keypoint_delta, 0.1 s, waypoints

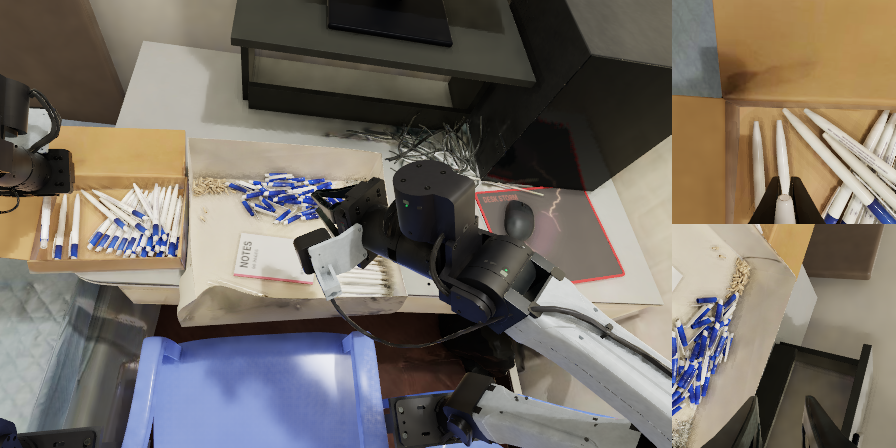R 63 452 276, -63 51 58, -36 -86 37, 23. L -360 606 370, -10 89 44, 99 3 16, 6. Camera 715, 16 87 47, 98 -18 0

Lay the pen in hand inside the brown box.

R499511500499504491499513488 L497510506489500500500499501
